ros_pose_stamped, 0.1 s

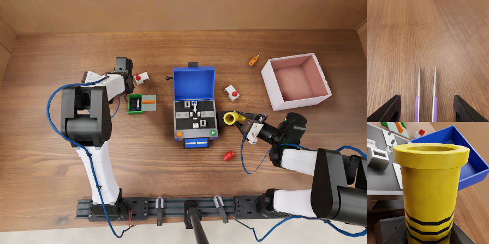R 302 -165 94, 59 77 -24, 72 -37 59, 34. L 443 387 26, 13 86 -49, 99 -13 3, 48. Camera 63 31 787, 31 -1 -95, -1 -100 0
right_pose: {position: {x: 0.3019, y: -0.1649, z: 0.0940}, orientation: {x: -0.557, y: -0.557, z: -0.611, w: 0.080}}
right_gripper: {position: 0.0341}
left_pose: {position: {x: 0.4433, y: 0.3873, z: 0.0264}, orientation: {x: -0.645, y: -0.573, z: -0.388, w: 0.325}}
left_gripper: {position: 0.0481}

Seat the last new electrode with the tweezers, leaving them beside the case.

right_pose: {position: {x: 0.3017, y: -0.1648, z: 0.0939}, orientation: {x: -0.557, y: -0.557, z: -0.611, w: 0.080}}
right_gripper: {position: 0.0217}
left_pose: {position: {x: 0.4424, y: 0.3888, z: 0.0147}, orientation: {x: -0.660, y: -0.564, z: -0.375, w: 0.326}}
left_gripper: {position: 0.0486}
